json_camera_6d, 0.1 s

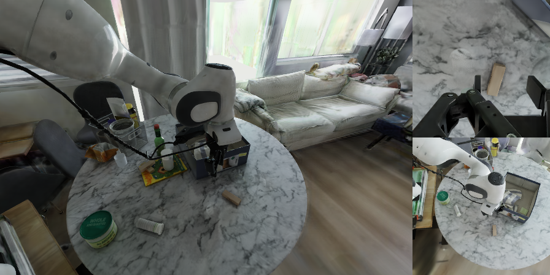R 39 110 592, 2 81 58, 45 -53 72, 58. Camera 583, 2 -81 -59
{"arm": {"position": [0.039, 0.110, 0.592], "rotation": [-0.893, -0.248, 0.375, 0.450, -0.530, 0.719], "gripper": 0.058}}

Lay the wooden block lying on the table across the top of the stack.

{"arm": {"position": [0.095, 0.167, 0.613], "rotation": [-0.802, -0.361, 0.476, 0.597, -0.466, 0.653], "gripper": 0.058}}
